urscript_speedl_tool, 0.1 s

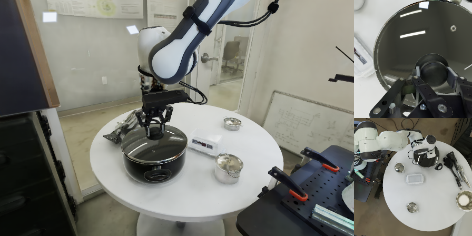R -72 346 575, 0 100 1, -91 0 -42, 48. Camera 502, 1 45 89, 100 -3 0

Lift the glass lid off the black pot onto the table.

speedl(in_tool([-0.001, -0.001, -0.065, 0.00, 0.00, 0.00]), a=5)
rq_move(233)
